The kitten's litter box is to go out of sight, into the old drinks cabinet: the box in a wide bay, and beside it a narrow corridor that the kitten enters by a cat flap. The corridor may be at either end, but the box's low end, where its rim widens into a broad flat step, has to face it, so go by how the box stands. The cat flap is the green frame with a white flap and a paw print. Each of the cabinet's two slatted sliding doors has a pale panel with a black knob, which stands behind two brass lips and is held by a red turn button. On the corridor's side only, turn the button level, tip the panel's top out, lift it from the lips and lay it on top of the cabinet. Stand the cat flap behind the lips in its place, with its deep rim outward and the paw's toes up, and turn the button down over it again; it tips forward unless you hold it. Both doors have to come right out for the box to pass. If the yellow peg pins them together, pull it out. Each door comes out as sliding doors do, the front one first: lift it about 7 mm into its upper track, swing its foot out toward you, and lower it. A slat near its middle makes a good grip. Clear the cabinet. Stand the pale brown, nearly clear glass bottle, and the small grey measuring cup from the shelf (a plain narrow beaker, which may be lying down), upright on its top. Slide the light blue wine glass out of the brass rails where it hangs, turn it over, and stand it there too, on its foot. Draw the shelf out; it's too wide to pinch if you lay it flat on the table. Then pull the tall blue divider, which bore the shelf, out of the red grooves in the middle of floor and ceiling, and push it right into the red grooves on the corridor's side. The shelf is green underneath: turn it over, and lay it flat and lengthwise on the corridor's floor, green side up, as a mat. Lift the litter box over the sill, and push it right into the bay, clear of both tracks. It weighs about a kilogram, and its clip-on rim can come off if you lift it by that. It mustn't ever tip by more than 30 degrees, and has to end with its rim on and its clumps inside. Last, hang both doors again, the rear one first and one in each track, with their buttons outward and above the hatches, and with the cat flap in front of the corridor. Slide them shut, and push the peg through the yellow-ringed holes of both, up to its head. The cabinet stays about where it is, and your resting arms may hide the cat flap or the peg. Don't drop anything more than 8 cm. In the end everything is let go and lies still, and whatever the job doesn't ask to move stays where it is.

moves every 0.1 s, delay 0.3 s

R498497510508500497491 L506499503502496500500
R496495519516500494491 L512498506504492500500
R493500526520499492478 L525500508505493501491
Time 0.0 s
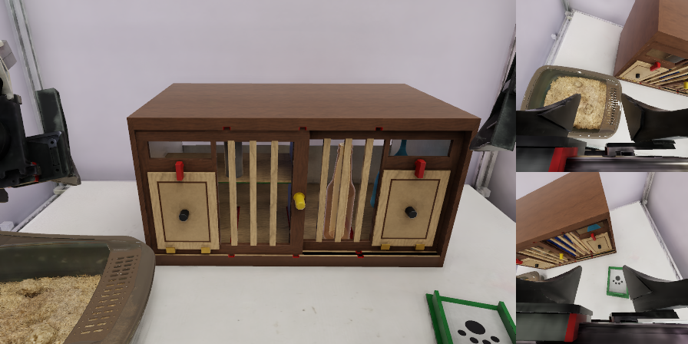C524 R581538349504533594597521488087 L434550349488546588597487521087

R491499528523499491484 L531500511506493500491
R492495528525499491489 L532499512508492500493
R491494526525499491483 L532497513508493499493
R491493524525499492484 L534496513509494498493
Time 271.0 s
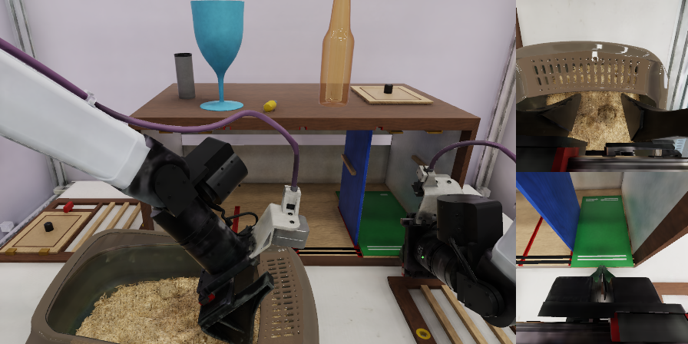C524 R570598383498529596600498503000 L504597340564577498502496400086

R500503498 L562480519508500489500
R500502498 L560480518508501488500
R500501499 L556480516508502488500
L546480516507501488500
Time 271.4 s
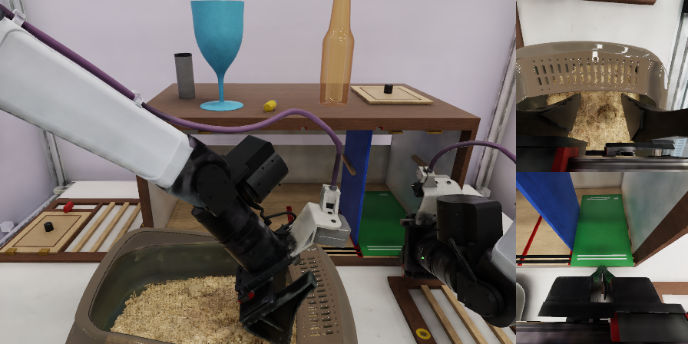C524 R570599383498529596600498503000 L516596340564577498501497400086

L538481515507501489500
L530481514507501489500
L527481514507501489500
L512483511505500493500
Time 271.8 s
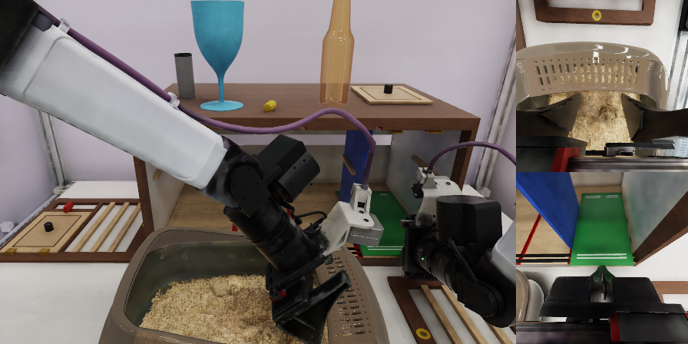C524 R570599382498530595600498503000 L524596341565576498500498400086

L498485508503500496500
L497485507503500496500
L490473504502500498500
L483461502501500500500
L481459502500500500500
L489452506
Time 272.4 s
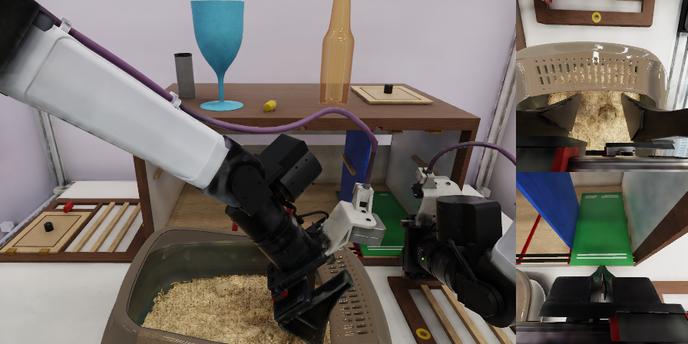C524 R570599382498530595600498503000 L525596341565576498499498400086

L496452507502500497500
L500456505502501496500
L500461504502501496500
L500468504502501496500
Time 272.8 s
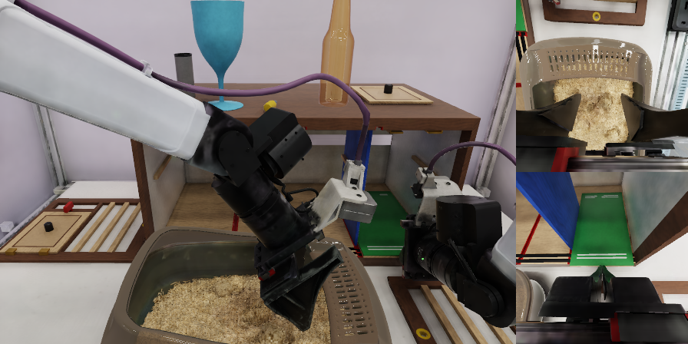C524 R570599382498530595600498503000 L520586340563577498501497400086

L502471506503501495500
L503473507504501495500
L504473508504501494500
L506472509505501493500
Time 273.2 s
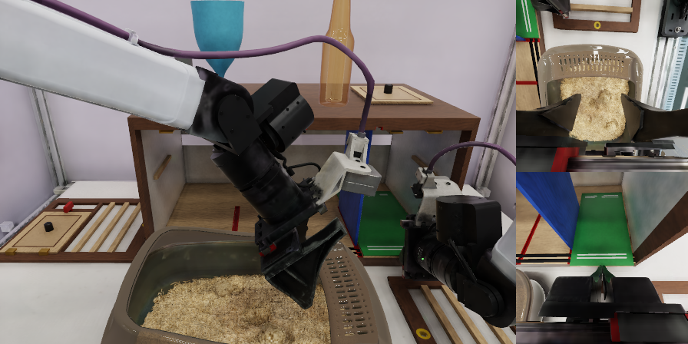C524 R570599382498530595600498503000 L520579341563577498501497400086

L506472509505501493500
L506472509505501493500
L506472509505501493500
L506474509505501493500
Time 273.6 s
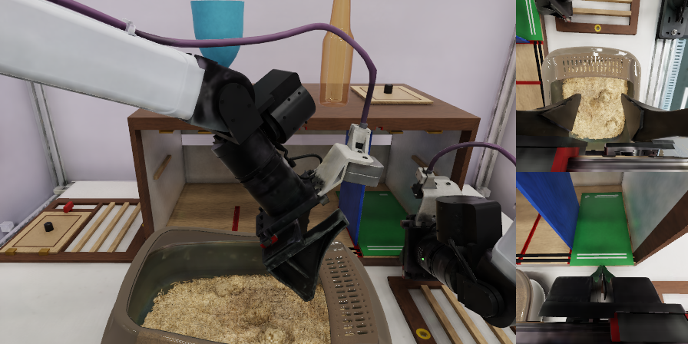C524 R570599382498530595600498503000 L521576341564577498501497400086

L504477508505501493500
L503480507504501494500
L503481507504501494500
L503481507504501494500
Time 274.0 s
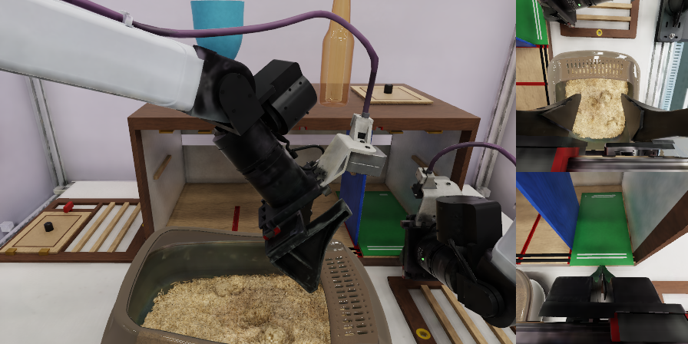C524 R570599382498530595600498503000 L522574342565576499501498400086

L503481507504501494500
L503482506504501494500
L504486504503501495500
L504493502502501497500
L504499501
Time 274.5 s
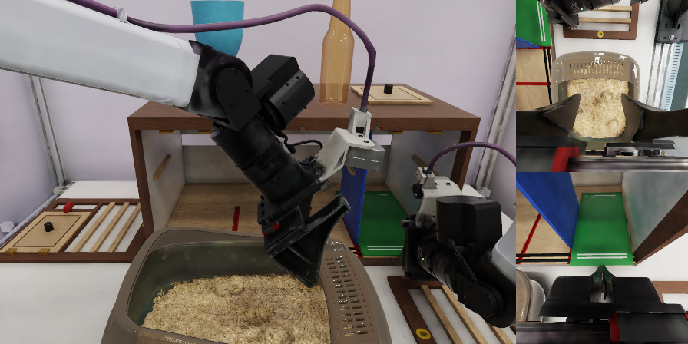C524 R570599382498530595600498503000 L521572343566575500501500400086

L503502502
L502502502
L502503501
L501503501
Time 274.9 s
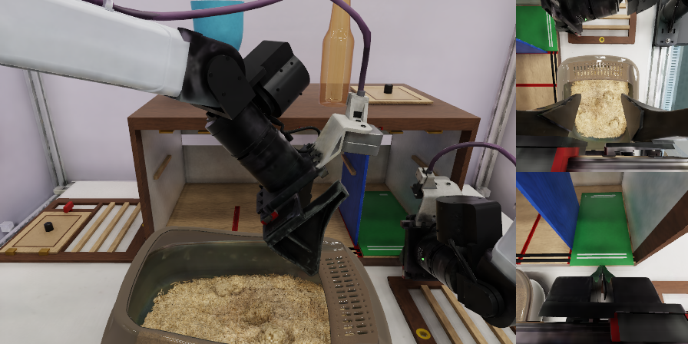C524 R570599382498530595600498503000 L522568343568573501500502400086

L501503500
L500504500
L500504500
L500504499
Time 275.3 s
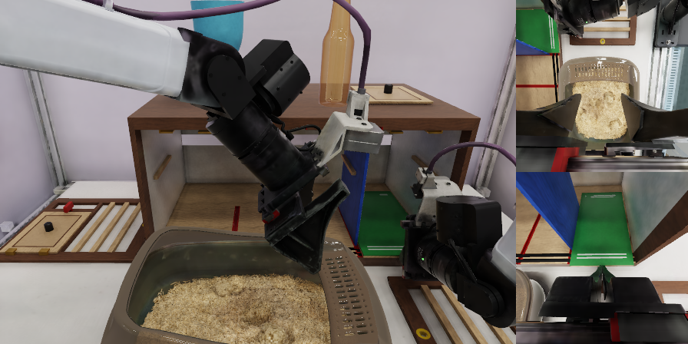C524 R570599382498530595600498503000 L522568343569572502500503400086

L500504499
R497493497499497500514 L489502499499500499493
R494487494498493499506 L478499499499501498493
R492485495500488498510 L463498499499501497481
R492489498502485497500 L452494497500500496486
R493501500501483495506 L449490494500500495490
R492508499500481495512 L450490491500501494485
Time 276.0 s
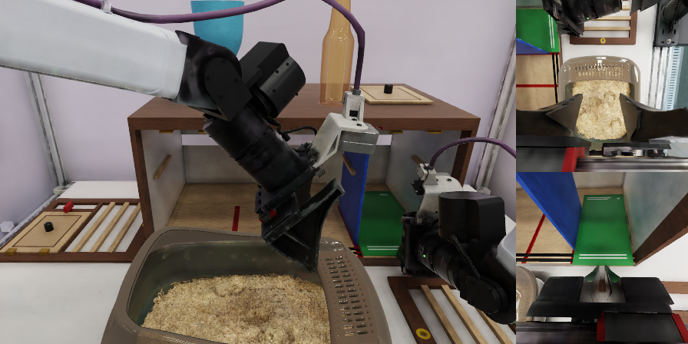C524 R569596382495529596600498506007 L520569344570572501500502400077

R490506500501479495511 L451494490499502495486
R489506500501478495508 L449499488497502497490
R489504500502482496500 L463503486496502499500
R490504501502483496510 L463503484495503499486
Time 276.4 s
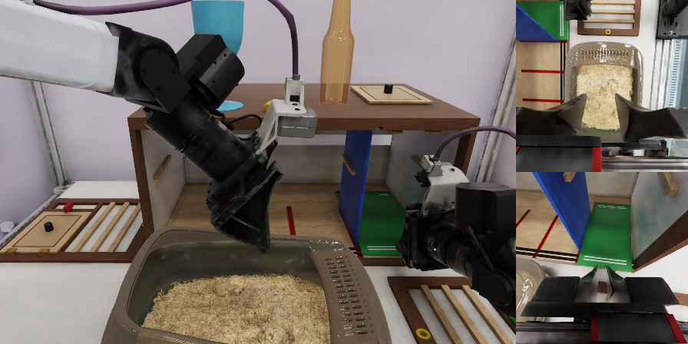C524 R569593382484527595598496518018 L506565347574567506504505400057

R491503502502484496510 L461503483495503498486
R494502503502483496508 L452503483495502498490
R495501504502487497500 L462504483495501498500
R496499507503488498507 L465502480495503497486
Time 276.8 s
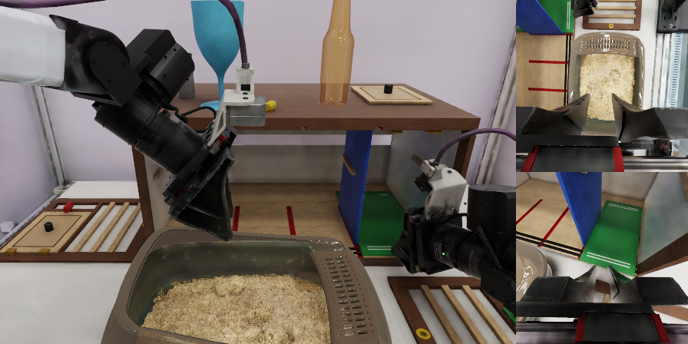C524 R567594382470528591594493533028 L494563348577564507505506400043

R496499508503490498507 L464502479494503497486
R499499509503491498505 L456502482494502496490
R500500510504494498500 L453500484495501495485
R500502510504496499500 L456497484497502493485
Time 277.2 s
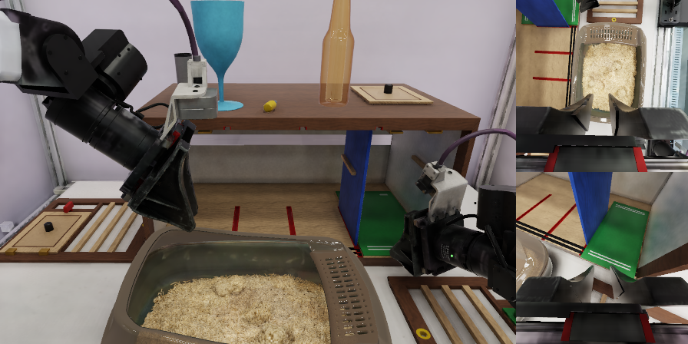C524 R567594382462527588590490542036 L482561349579561510507507401029

R500504510504497499500 L460494486499502491490
R500507508502498500500 L463499490501500489490
R500508507 L467505494502497486490
R500510506501499500500 L469513496502495485495
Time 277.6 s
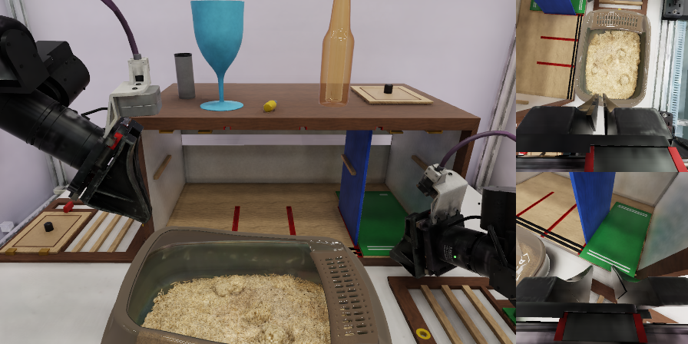C524 R567596383459527587588489546038 L466561350580559514512507401010

R499508506 L477526493502495482500
R500508504 L484536491503495479500
R500508503 L493533490503497480500
R500508502 L495532494506495480500
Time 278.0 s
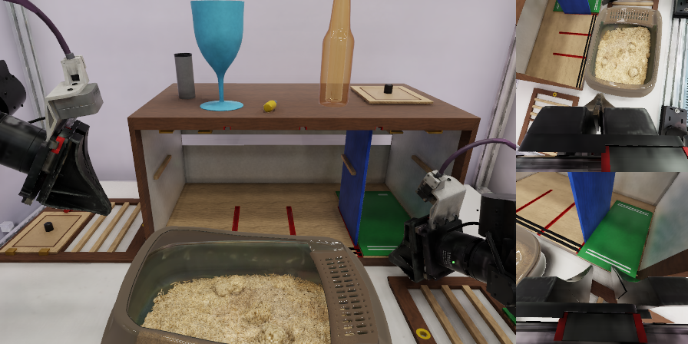C524 R568598383458525587588488546038 L452562353583550525521514403000

R500508502 L494531498509494481500
R500508502 L495530497508494482500
R500508505497499500500 L497533499505494483500
R500509507496499500500 L500534502504494484500
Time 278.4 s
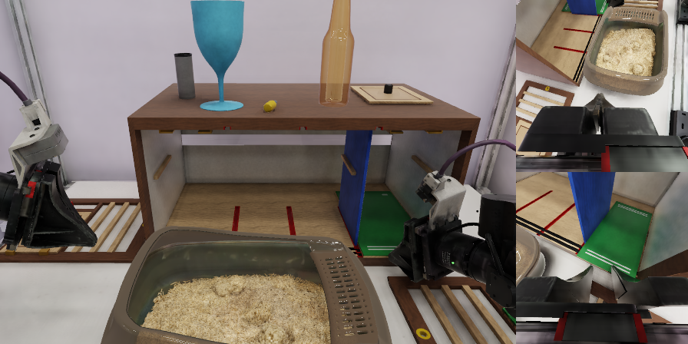C524 R568598384458525587588488546038 L446574352588536532529513405000

R500509508496500500500 L501537503503493484500
R500509505495500499500 L501528502501494487500
R501509506495501499500 L509524507499496489500
R501509508495501499500 L518522511497498491500
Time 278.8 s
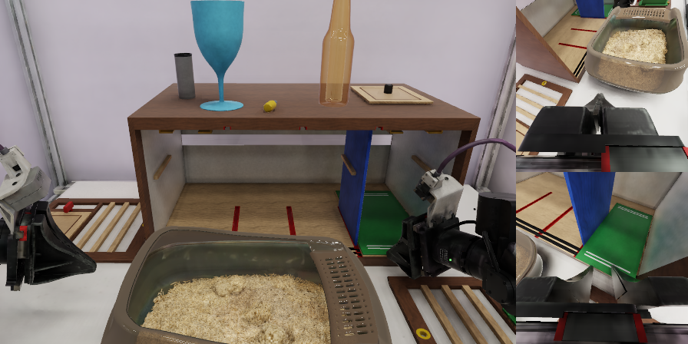C524 R567598386457524587588488547038 L443586353589523539537513408000

R501509508496501500500 L524522510495499491500
R501509510496501500500 L525522506493501492500
R501509510496501500500 L520517504493501493500
R501508510496501499500 L516514499493501494500
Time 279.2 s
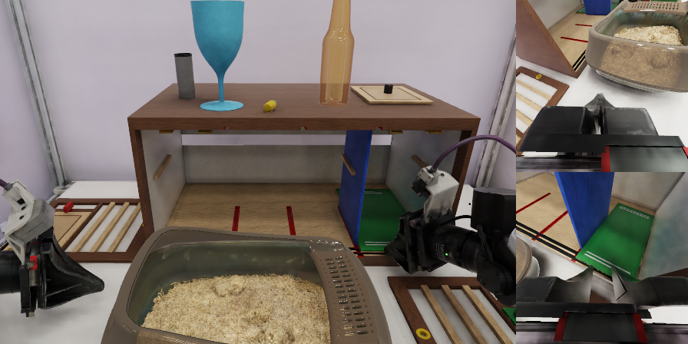C524 R567598389457524587587488547038 L445596355588518543542512410000

R501508510496501499500 L512509495494500495500
R501508510496501499500 L509505493494500496500
R501507510496501499500 L507503492495500497500
R501508506496501500500 L506503491494501497500
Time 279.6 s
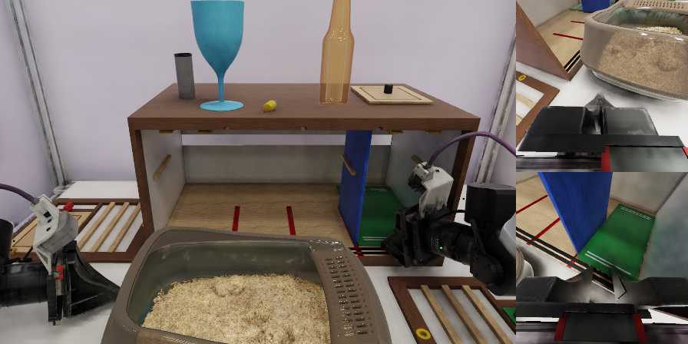C524 R567598393456524587587488548038 L450602358590515542541507409000

R502507505497502500500 L507504489493501497500
R502506505497502499500 L507505488493501497500
R502506507 L507505488493501497500
R502505509498502499500 L505504490494501498500
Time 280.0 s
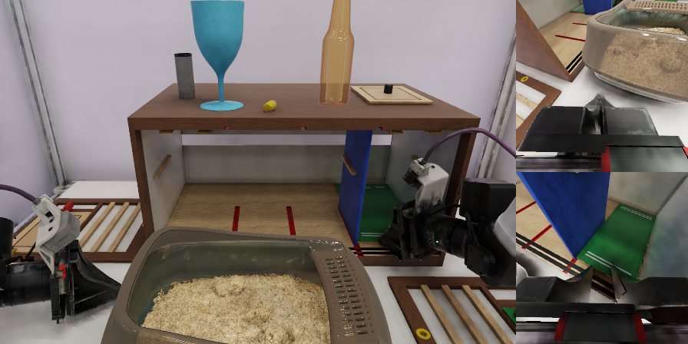C524 R567598396456525586587488548038 L450602359589514543542509410000

R502505506 L503503494496500499500
R502505504 L501501497
R502505501
R502505501
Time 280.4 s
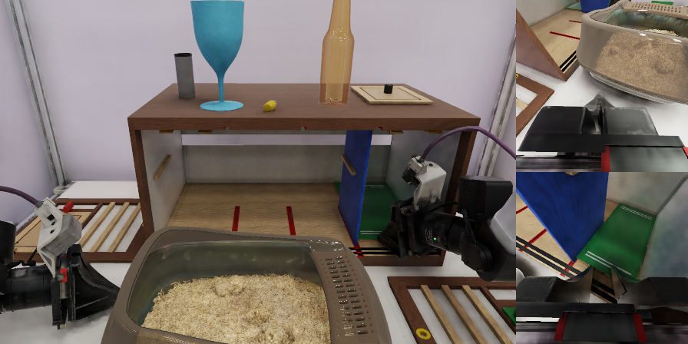C524 R567598398456525586587488548038 L451603356590515541541503409000

R502505501
R502505501
R502505500
R503505500
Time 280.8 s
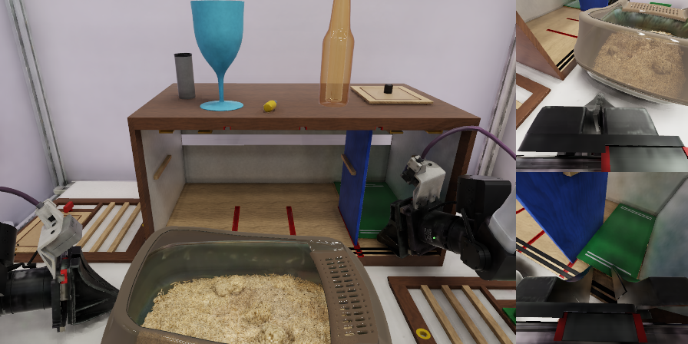C524 R567598399456525586587488548038 L452603356590515541541501409000

R503505499
R503505499
R503505499
R503504499
R502505499
R502504499
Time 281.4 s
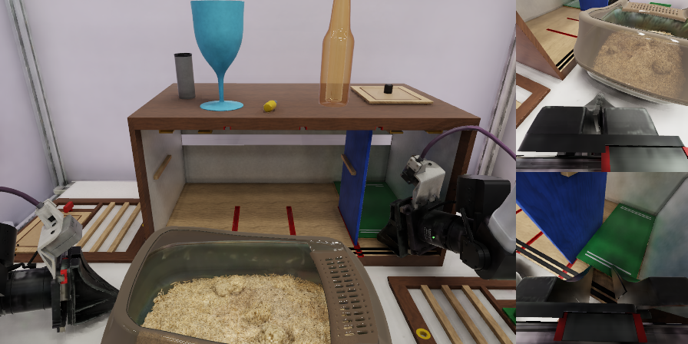C524 R567598399456525586587488548038 L452603355590515541541501409000

R502497494
R502489490497501500500
R502487481498501500500
R500485473501499500500
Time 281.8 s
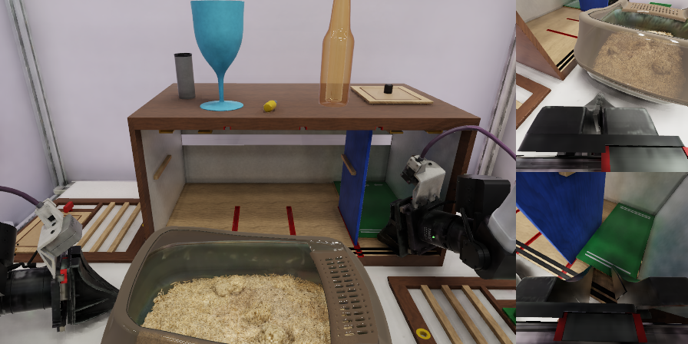C524 R567598400457525587587488547038 L452603356590515541541501409000

R495489476504497501500
R493493484506495502500
R492497493506495502500
R492504494504494502500
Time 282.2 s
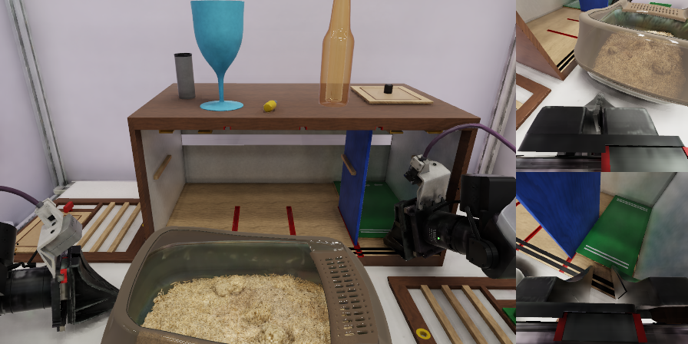C524 R570598395462530587589489543038 L452603356590515541541501409000

R490504494503494502500
R491504493501494502500
R491504493500494502500
R492505493499495502500
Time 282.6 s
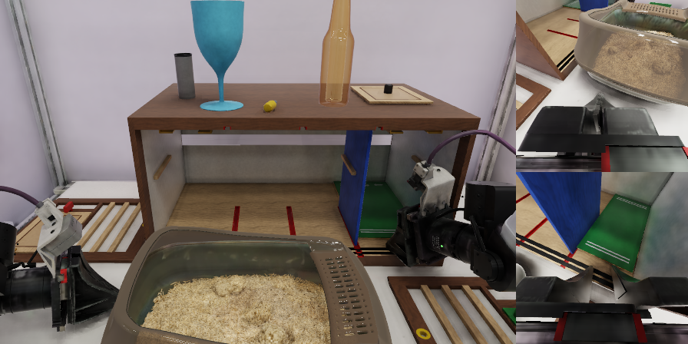C524 R570598393462527588590487542038 L452603356590515541541501409000

R492505493499495502500
R492505498498495502500
R492506502497495502500
R492506506497495502500
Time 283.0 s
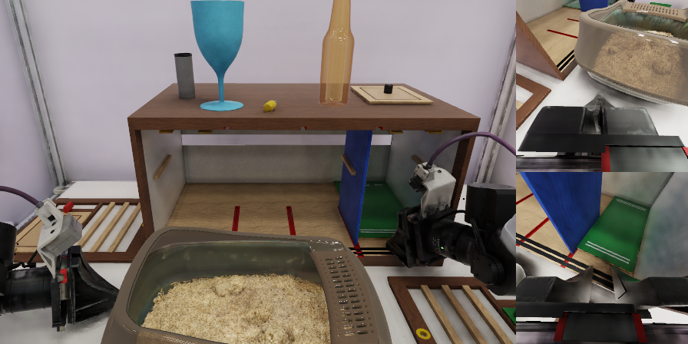C524 R570598393462526589590487542038 L452603356590515541541501409000

R491505509497495502500
R491505512498495501500
R492504515498496501500
R492502518499496500500
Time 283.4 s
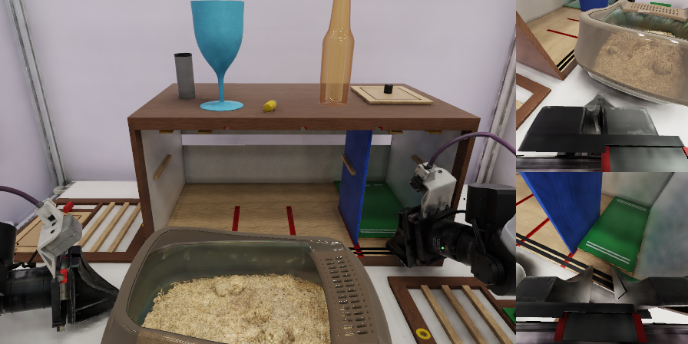C524 R570598393461526588589487543038 L452603356590515541541501409000

R500500500500500500500
R500500500
hold
hold
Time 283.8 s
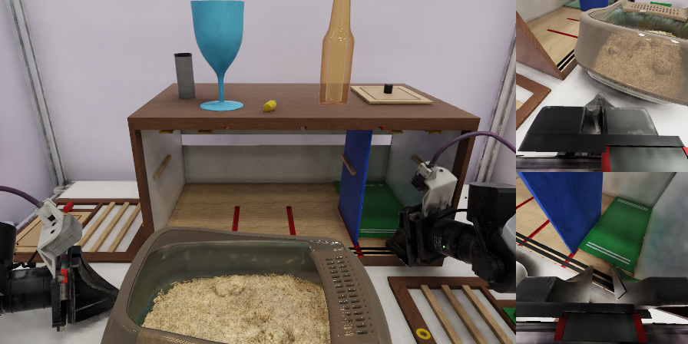C524 R570598394460526588589489544038 L452603356590515541542501409000

R494495496494498505500
R488490491489496510500
R489486477489491509482
R490481463492486507482
R491478452497481505487
R489478461501482505500
R486474462505480505485
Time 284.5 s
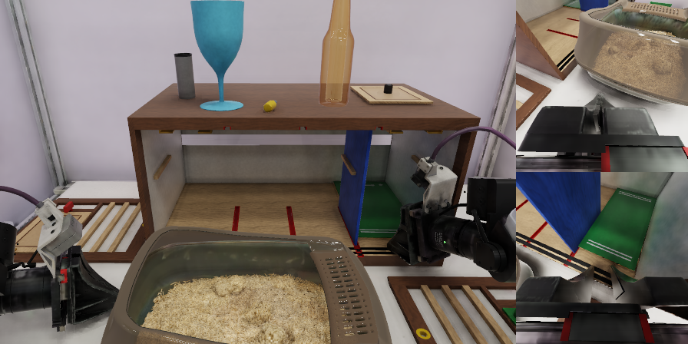C524 R570599391460533585590496544028 L452603356590515541542501409000

R485472461507478505485
R487470452508477505490
R488470464510480504500
R479471465512475505496
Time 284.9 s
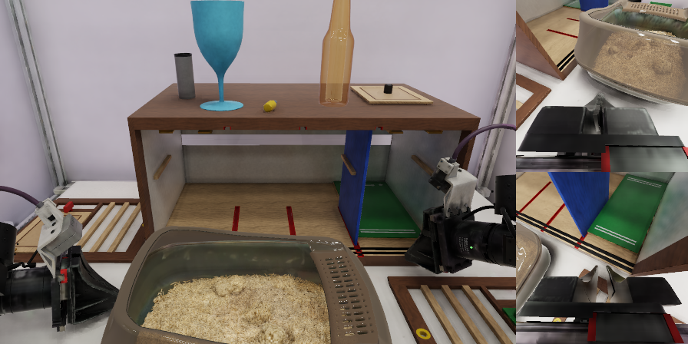C524 R572597380453538580587502550009 L452603356590515541542501409000

R472475463513471506500
R466481457513467508500
R465480456514465509500
R462479459516464509500
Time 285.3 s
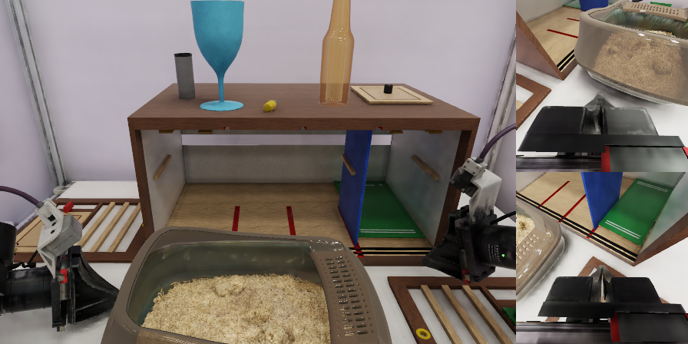C524 R572593370444536575581502559000 L452603356590515541542501409000

R462479460517464509500
R461484466518467509500
R460488473519469508500
R462498487516476508500
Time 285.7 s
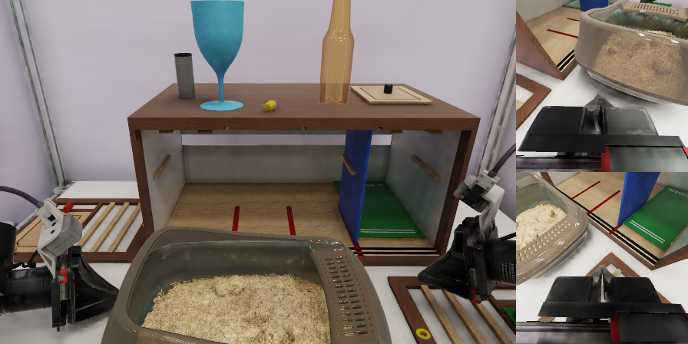C524 R566593361427530562565502576000 L452603356590515541542501409000

R464502497514481507500
R470499505514486506500
R476492509514490505500
R482484510515493504500
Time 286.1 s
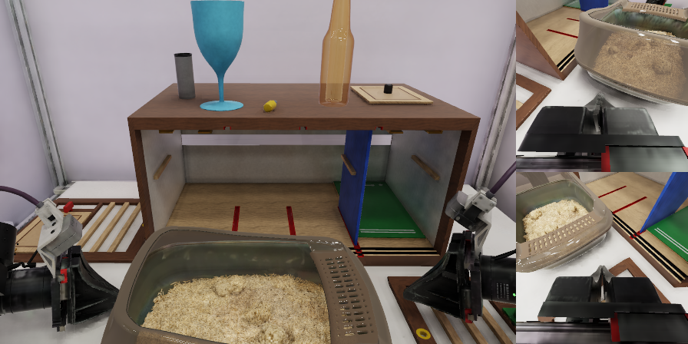C524 R557597355416524548550502586000 L452603356590515541542501409000

R485484507513493504500
R487485504511493504500
R487488501509492504500
R487488499508492504500
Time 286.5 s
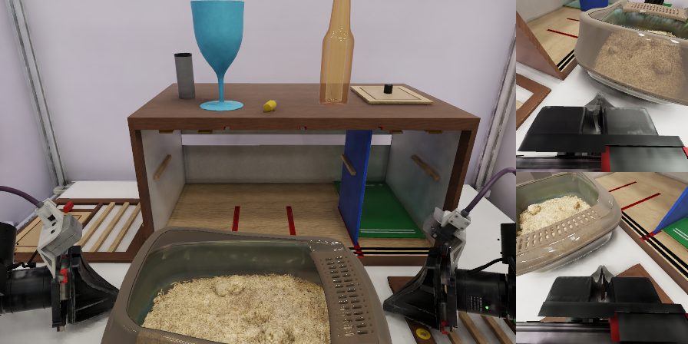C524 R552603357413522545546501589000 L452603356590515541542501409000

R487488500507492504500
R487490499506492504500
R487492498504492504500
R488492497504493504500
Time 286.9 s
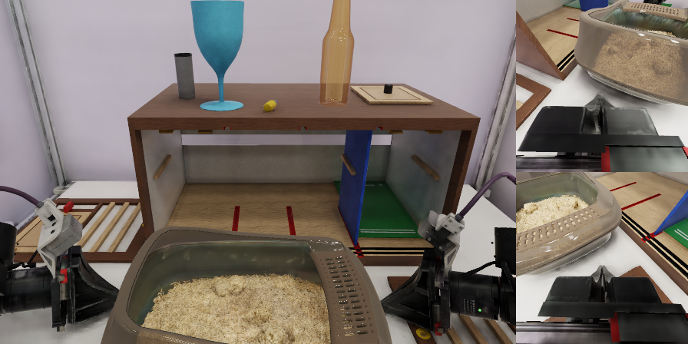C524 R551604358413521545546500589000 L452603356590515541542501409000

R490492495503494504500
R491491494502494504500
R491491493502494504500
R492491493501494503500
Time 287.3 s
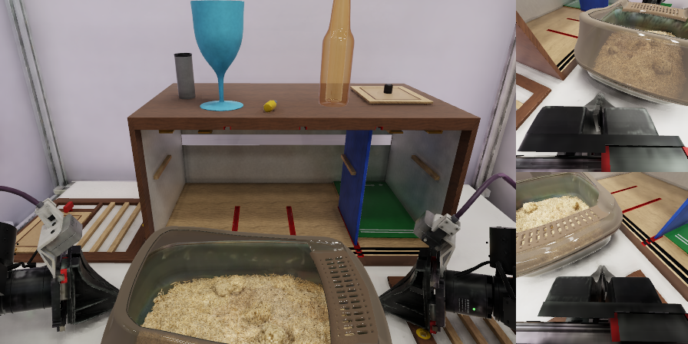C524 R549604359412520544545498590000 L452603356590515541542501409000

R492491493501494503500
R492492493502494503500
R493492494502494503500
R495492495502495502500
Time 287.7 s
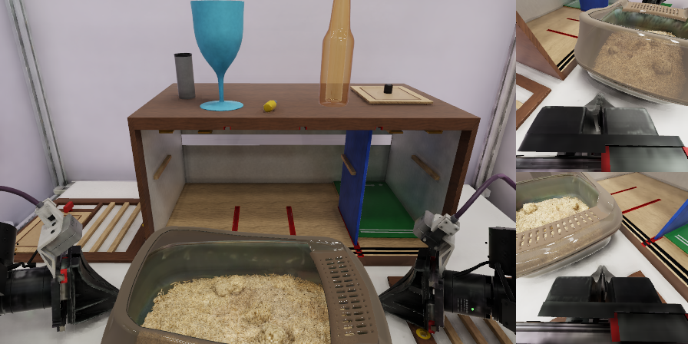C524 R549604359412519544545498589000 L452603356590515541542501409000

R497493497503496502500
R498494499503498501500
R499494500503499500500
R500496502
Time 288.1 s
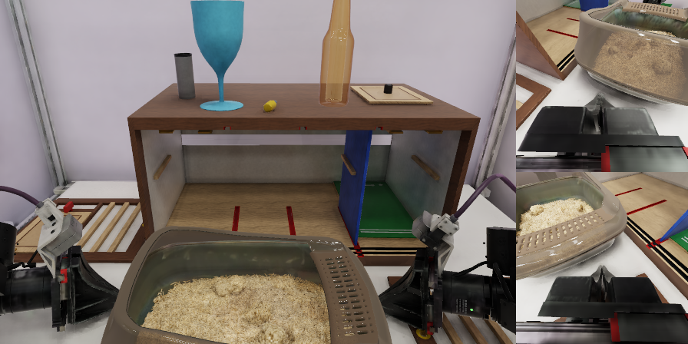C524 R548604358411518541542500591000 L452603356590515541542501409000

R501497502
hold
hold
hold
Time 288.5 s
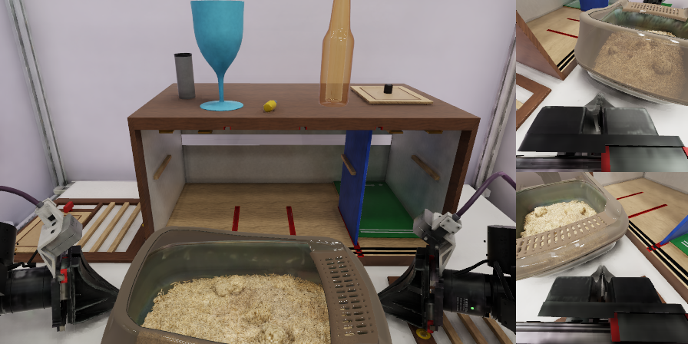C524 R547603358410516540540499592000 L452603356590515541542501409000

R497500505502501500500 L505498508502499500500
R493499509503503500500 L510496516504498501500
R487501510502502500500 L516499513502499500500
R484506509499502500500 L520505504498500498500
R485504503498498501500 L519504492495503495500
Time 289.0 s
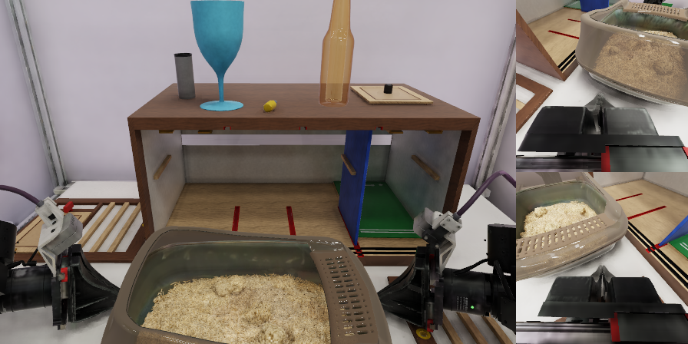C524 R547602358409516539540497592000 L452602357590515542541504409000

R486500499499495502500 L519501483495507493500
R488496497501493503500 L517497479495509493500
R485493492501490504500 L519494475496511492500
R482491489502488505500 L522492471495514490500
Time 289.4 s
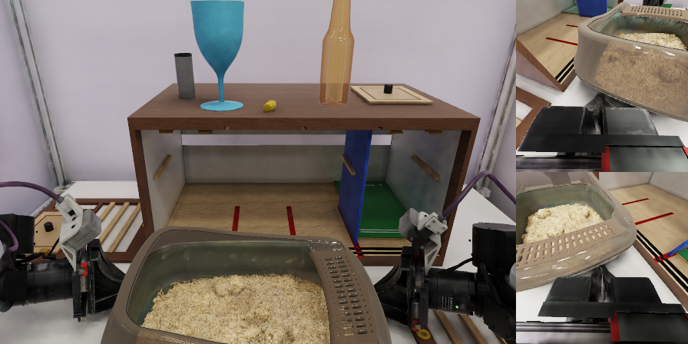C524 R541602357408515537536496593000 L458602360591513539539504408000

R479489485502485505500 L525490467495517489500
R479488486502485505500 L525489468496517489500
R480488486501485505500 L525487468496517490500
R481483486501485505500 L525482470496516491500
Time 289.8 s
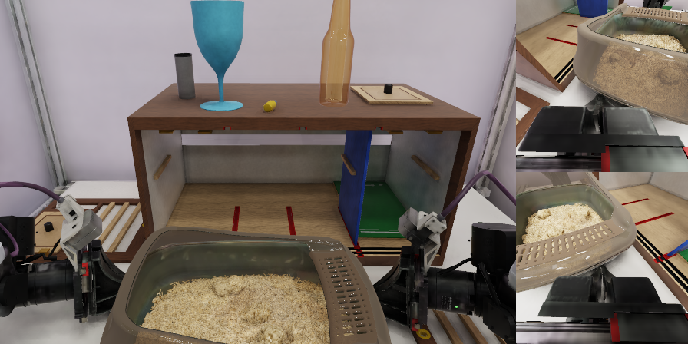C524 R541602358408515537537497593000 L458602360591513540540503408000

R483478487500485504500 L526476471496516491500
R484471488500485504500 L527471471497516492500
R486467490501485504500 L528468471498516492500
R487466491503486505500 L529469470497516493500
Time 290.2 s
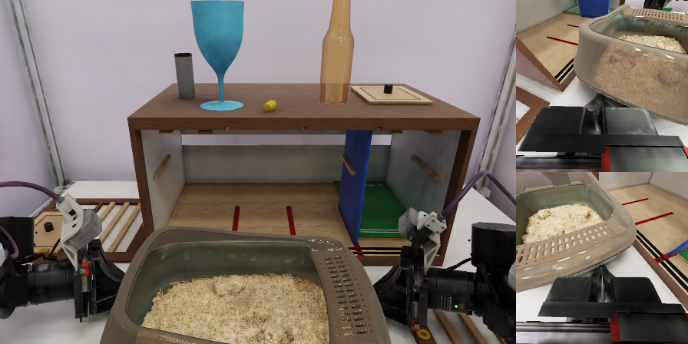C524 R541602358408515537537497593000 L458602360590513541541502409000

R488466492504486505500 L530471468496516493500
R487470500505486505500 L529479475495517493500
R485473509507486505500 L529485483496518492500
R483477516507486505500 L528491490495519492500
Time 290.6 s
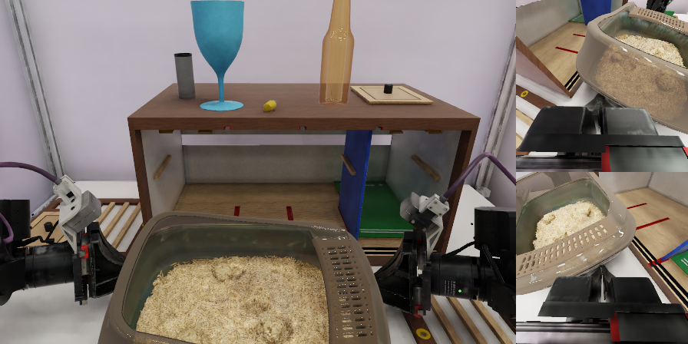C524 R542596358408516536536498593000 L458594362589512543542508410000

R482481517507486505500 L529491496496519492500
R481484516505486505500 L529491498497519492500
R480484516505486504500 L530492498496518493500
R480483515505486504500 L530492498496518493500
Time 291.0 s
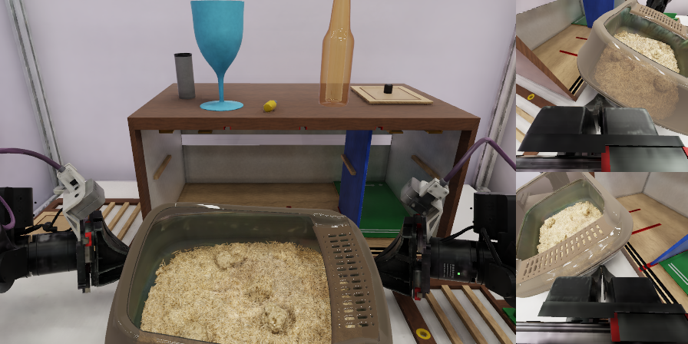C524 R542592363408515536536497593000 L459592365589513544543508410000

R479483516505486504500 L531491500497518493500
R478483516506486504500 L532491500498519493500
R477484516506486504500 L532492499498519494500
R478484508506486504500 L532492491498519494500
